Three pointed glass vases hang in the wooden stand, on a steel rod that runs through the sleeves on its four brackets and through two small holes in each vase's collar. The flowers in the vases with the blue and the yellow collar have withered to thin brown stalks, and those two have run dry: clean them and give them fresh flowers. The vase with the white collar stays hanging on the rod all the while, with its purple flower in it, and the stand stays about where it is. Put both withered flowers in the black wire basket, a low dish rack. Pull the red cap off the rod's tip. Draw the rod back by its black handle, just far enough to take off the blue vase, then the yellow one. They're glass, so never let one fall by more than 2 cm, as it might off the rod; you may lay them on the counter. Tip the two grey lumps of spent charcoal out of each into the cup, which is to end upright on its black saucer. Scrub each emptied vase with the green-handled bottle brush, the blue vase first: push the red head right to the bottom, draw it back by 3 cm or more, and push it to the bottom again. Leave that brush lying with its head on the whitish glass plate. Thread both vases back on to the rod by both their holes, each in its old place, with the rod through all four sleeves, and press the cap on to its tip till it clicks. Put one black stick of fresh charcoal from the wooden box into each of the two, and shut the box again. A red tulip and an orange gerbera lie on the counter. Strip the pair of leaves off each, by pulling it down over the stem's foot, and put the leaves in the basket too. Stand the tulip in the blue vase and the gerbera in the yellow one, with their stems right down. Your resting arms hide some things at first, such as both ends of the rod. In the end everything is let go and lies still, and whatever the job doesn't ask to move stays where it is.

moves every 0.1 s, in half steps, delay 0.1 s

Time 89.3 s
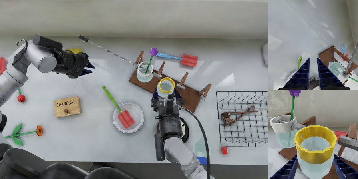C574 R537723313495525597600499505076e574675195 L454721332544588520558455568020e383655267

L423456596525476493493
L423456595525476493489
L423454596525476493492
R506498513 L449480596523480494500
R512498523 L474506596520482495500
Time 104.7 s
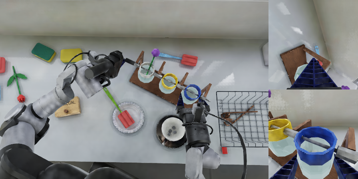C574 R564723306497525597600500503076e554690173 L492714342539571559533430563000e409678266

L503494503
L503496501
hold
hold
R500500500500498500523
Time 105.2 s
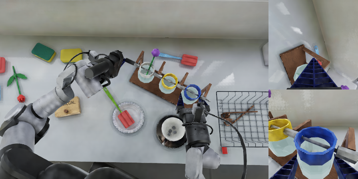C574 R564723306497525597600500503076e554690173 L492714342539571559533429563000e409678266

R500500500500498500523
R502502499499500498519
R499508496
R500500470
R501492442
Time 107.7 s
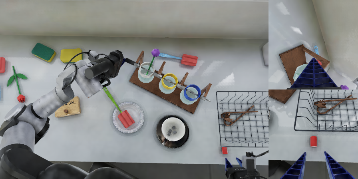C574 R609736234498578562600500503047e577659140 L492714342539571559533429562000e409678266

R498506494
R498504494
R498504494
R498504494
R499504496
R499504496
R499504496
R499504496
R499502496
R499502496
R499504496
R499502498
R499502498
R501504496
R499502496
R499502498
R497520510
R497536522
R494546532
R497548533500502500500
R495542529
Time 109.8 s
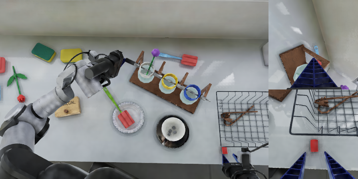C574 R608744239498579562600500503047e577663144 L492714342539571559533429562000e409678266

R496534525
R500518513500502500460
R501508502498500501460
R499504498498500501469
R499504498498500501479
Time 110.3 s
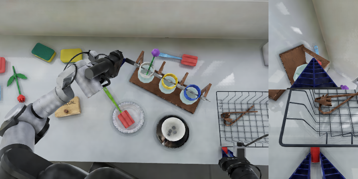C574 R608749244499579562600499502022e577668149 L492714342539571559533429562000e409678266

R499504496500500500479
R499504496500500500479
R499504496
R499504496
R499504496
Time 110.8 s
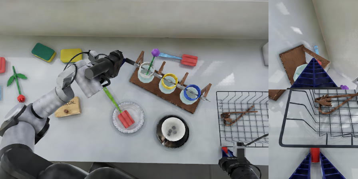C574 R608749244499578562600499503022e576667148 L492714342539571559533429562000e409678266

R499504496
R499504496
R499504496
R499504496
R499504496
R499504496
R499478484
R499454473
R475424471514494493490
R441412470530486488490
R420424483537478479490
R417432505545474470490
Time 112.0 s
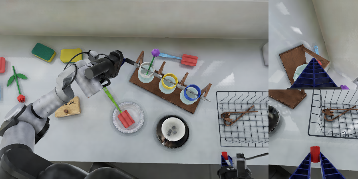C574 R599734238499569572599491510022e571662135 L492714342539571559533429562000e409678266

R440444540541470460490
R472456567534468452490
R490460592530466447490
R502466599528468446490
R509468605528468446490
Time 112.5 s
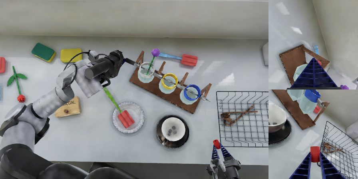C574 R589721253497542591578445529022e560669133 L492714342539571559533429562000e409678266

R512472608525468445490
R515472611523468443490
R517470610525468443490
R514472597522474452490
R507478582517480464490
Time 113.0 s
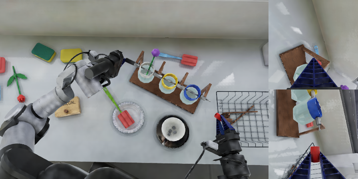C574 R592714280485526596527408529022e561683156 L492714342539571559533429562000e409678266

R488486557510488480490
R474494534504496494490
R477498514
R492494507
R501496502
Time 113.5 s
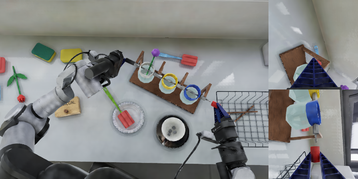C574 R588712290481522596513404524022e562686166 L492714342539571559533429562000e409678266

R501496502
R501496502
R501496502
R501496502
R501496502
R501496502
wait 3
R494500506
R487500511501500502490
R477500512
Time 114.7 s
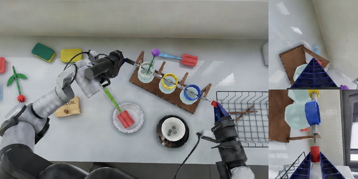C574 R588712291481521596513404524022e562686167 L492714342539571559533429562000e409678266

R473500514
R482500508
R491500503
hold
hold
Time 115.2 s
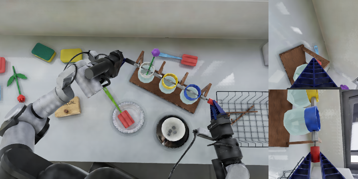C574 R584712293481521596513404524022e560686167 L492713342539570559533429562000e409678266

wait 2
R489500504
R482500508
R481500511 L504500499
R481500511 L508498497
R487500506 L508500497
R491500503 L505500496
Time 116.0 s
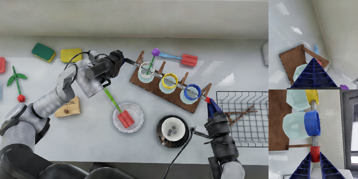C574 R582712295482521596513404524022e560687168 L492713343539571559533429562000e409678266

R490500501 L505500496
R490500501 L505500496
R490500501 L505500496
R490500501 L505500496
R490500501 L505500496
R490500501 L505500496
R490500501 L505500496
R490500501 L505500496
R490500501 L505500496
R490500501 L505500496
R490500501 L505500496
R490500501 L505500496
R490500501 L505500496
R494500500501498502525 L480486490
R500500500501498502525 L454474484500502500500
R504500492500500500519 L431490477510508509514
R513498483 L416510472519512517510
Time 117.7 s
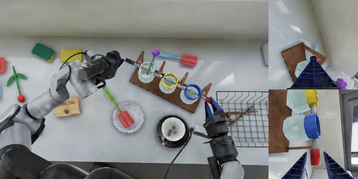C574 R580712295480520596514404523044e559687167 L488710339541569559535428560002e403677264

R517494458499502503500 L421524466520512516526
R523488437498502505500 L426526469520512516520e436492431
R530482434486510532500 L419530462522514520516
R534474440477516561500 L410530459524516521507
R534470450476516565500 L395536447528524531500
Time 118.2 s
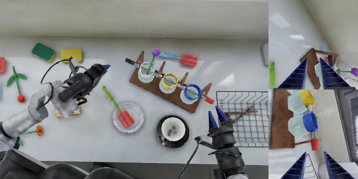C574 R583709285481522596528408527045e561684158 L472713331541562566550424541033e387674249

R532474457474516566500 L382538439530530538500
R529474462474516566500 L377536433528534543500
R530474464474516566500 L375532431527538548500e444402418
R532476464474516566500 L381530427528538552500
R536476462474516566500 L382532422529538553500
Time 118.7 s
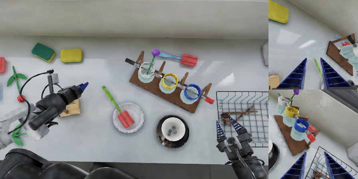C574 R590701273476531592585461536045e574670149 L444720314544556570582443494036e369653224

R531480468480514553500e535454492 L395540411533536546500
R528484478484512539500e528462495 L403546404536532543500
R516496486490506520500 L415552394536526536500
R509498497 L427552394538526531500
R508498499 L441546415529518524500
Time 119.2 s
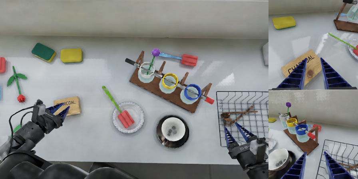C574 R594698267471534589595501531045e581662148 L423728289549546574586485452036e375648193

R508498499 L451536439519510517500
R506498500 L469520471508506510500e515508488
R506498500 L480514492e496498501
R506498500 L491506499
R506498500 L492506496
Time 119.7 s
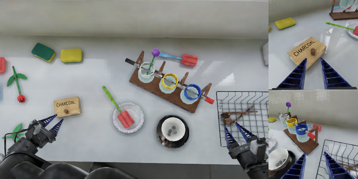C574 R594698267471534589595500531045e581662148 L417733279551541575583499444036e386653182

R506498500 L492506496
R506498500 L492506496
R506498500 L492508496
L492508496
L493506498
L495504498
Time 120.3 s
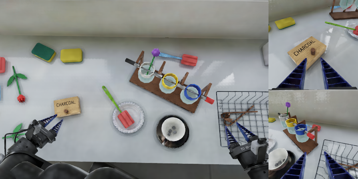C574 R595697267472534590595500530045e581662148 L417734279551541575583499444036e386654182

L495504498
L495504498
L493506498
L508516518508500497500
L523526541516500492500
L527526548513498494500
L523524543
L514514523500500500464
L505506507500500500464
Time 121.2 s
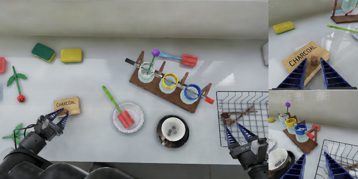C574 R595697267472534590595500530045e581662148 L422738288552533579583501444028e390665187

L496504501498500501480
L498504501498500501487
L498504501500500500487
L497504499501500502487
L496504499
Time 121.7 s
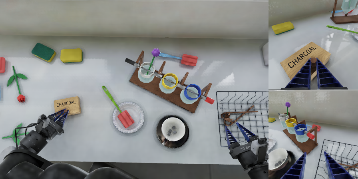C574 R595697267472534590595500530045e581662148 L423738289553533578583500444014e389664188

L496504499
L496504499
L497504499
L497504499
L496504499
L496504499
L497504499
L497504499
L496496501485500499490
L494490502471500495490
L496486501466500495490
L498486501465500495490
L499486503465502495490
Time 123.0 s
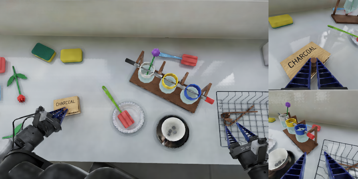C574 R595697267472534590595500530045e581662148 L422736290554546571583486446014e378654195

L499486503465502495490
L499488504464502493490
L499488504466502493490
L498490505466502495490
L496490508465500495490
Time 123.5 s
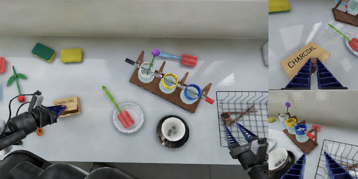C574 R595697267472534590595500530045e581662148 L422732292558562553581464454014e364635218

L497490510465500495490
L495492510466502495490
L493494511468502494490
L492494513469500496490
L494498508483500500521
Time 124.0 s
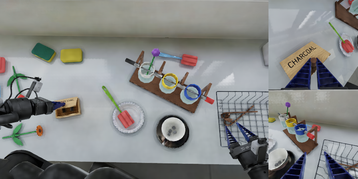C574 R595697267472534590595500530045e581662148 L421729295562572531578446468014e364621242

L495500504496502501521
L497500499500500500515
hold
hold
hold
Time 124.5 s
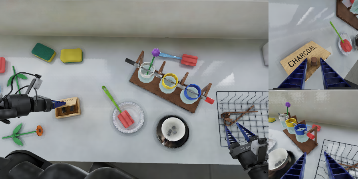C574 R595697267472534590595500530045e581662148 L421729295562573527578445470033e365618245

hold
L483482495
L469462490
L469450473518492502495
L475444458537486504495
L497482436548488523500
L517522428554492540500
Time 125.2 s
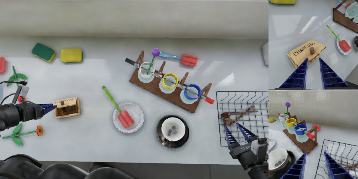C574 R595697267472534590595500530045e581662148 L414720289556570545583456465029e365617223

L551552440549486538500
L564574465545478533500
L565560486535480515500
L547546496523482505500
L519524500511490502500
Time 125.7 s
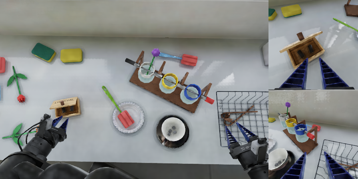C574 R595697267472534590595500530045e581662148 L424733279527557578595499468029e384645180

L508510499
hold
hold
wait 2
L500506513492488503500
L500514523484474503500
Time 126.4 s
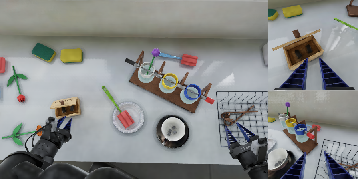C574 R595697267472534590595500530045e581662148 L425736279522556580596501473029e392653177

L511516538477464500500
L509522545473456501500
L516522547484472501500
L516526539493486498500
L502534529496494499500
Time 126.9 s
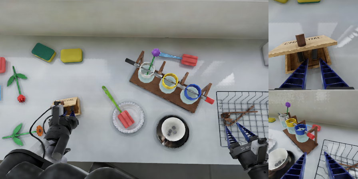C574 R595697267472534590595500530045e581662148 L425742289497570571600501503029e388667191

L499532528
L499518515500500500471
L501506504500500500471
L500502500500500500486
L500502500500500500487
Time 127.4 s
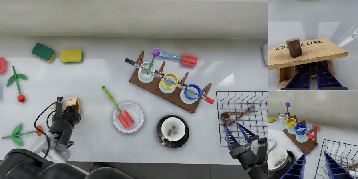C574 R595697267472534590595500530045e581662148 L425747293496571570600501504014e390672196

L499502498500500500487
L499502498500500500487
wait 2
L501480485
L502456474
L503446454510518499490
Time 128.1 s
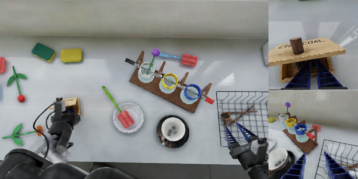C574 R595697267472534590595500530045e581662148 L425745292496571570600501505014e390672195

L504446437520536497490
L521472438511546482490
L545484459501552466490
L576496495469538447490
L608508518438524432490
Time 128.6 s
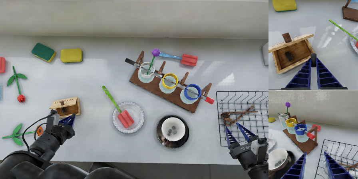C574 R595697267472534590595500530045e581662148 L433735280535563569594479471014e378648193

L633492536433518434490
L626486533434508444490
L626472526437496458490
L621464526435486472490
L624448521437478482490
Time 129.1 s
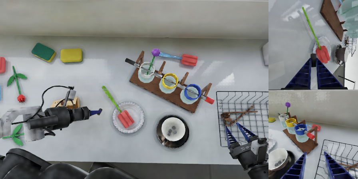C574 R595697267472534590595500530045e581662148 L466732286572564527565424503014e369641250

L621440519438474492490
L623430512438472498490
L617426513438468505490
L618424512441468506490e571548554
L620426516444466504490e585562549
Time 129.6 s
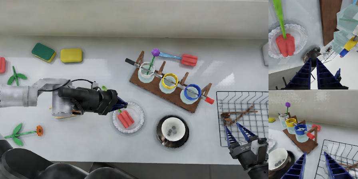C574 R595697267472534590595500530045e581662148 L496717290569572506552445565014e386641276

L623432525449458499490
L626440526453454497490
L626454526463450496490
L629462529472444493490
L629478525480440490490e626570492
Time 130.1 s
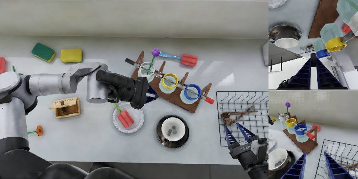C574 R595697267472534590595500530045e581662148 L528702296569573504513482598014e413656285

L628490528488436489490e643576472
L627498526492434490490
L626500526497434491490
L595504518498448494490
L568506512499462496490
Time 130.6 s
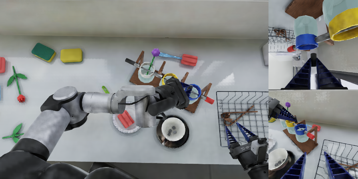C574 R595697267472534590595500530045e581662148 L561700304563567539453493588014e449670277

L530506513500480500490
L509504501
L498502505
hold
hold
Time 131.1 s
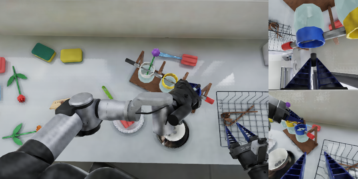C574 R595697267472534590595500530045e581662148 L568701305558567546442493581014e461669272

hold
L497516499
L495532498
L493542498
L496540501e487502506
L498524501500502500514e491492511
L498506501503502501507
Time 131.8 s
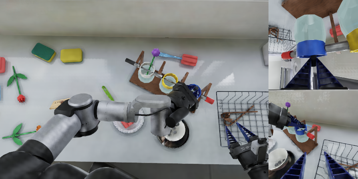C574 R595697267472534590595500530045e581662148 L567709305558567546442494582015e459671272

hold
hold
hold
hold
hold
